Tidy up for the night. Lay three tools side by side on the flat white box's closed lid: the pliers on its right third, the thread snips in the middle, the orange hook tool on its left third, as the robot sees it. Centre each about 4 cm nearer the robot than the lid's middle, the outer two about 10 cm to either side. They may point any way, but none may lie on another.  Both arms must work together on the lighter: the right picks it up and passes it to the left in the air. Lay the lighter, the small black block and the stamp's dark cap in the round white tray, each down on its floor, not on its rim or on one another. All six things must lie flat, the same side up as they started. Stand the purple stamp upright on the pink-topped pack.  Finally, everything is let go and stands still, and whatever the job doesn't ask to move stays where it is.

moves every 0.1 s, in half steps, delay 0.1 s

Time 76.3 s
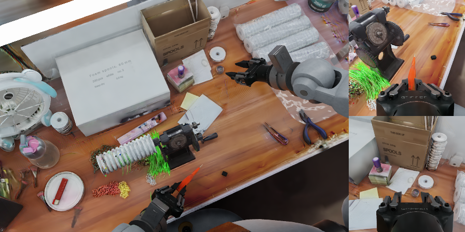C570 R540735373451571550571499571044e648650286 L504746285543571556580498440015e408679180

L441496469500492500490
L445492470501492498490
L438492467502490501490
L438494465501490503490
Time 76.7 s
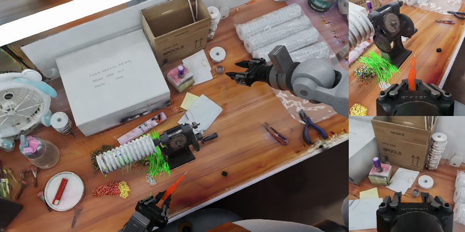C570 R540735373451571550571499571044e648650286 L491745278540570559584498446015e400663173

L441494464500490500490
L438492465500490500490
Re500490506 L438494465499492502490
Re500488506 L440494466500492500490
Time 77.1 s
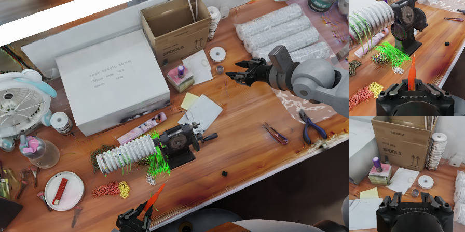C570 R540735373451571550571499571044e648650286 L478744270535570562588498452015e394644171

L438494465500490500490
L437498465499490502490
L439498463500492500490
L437498465500490500490
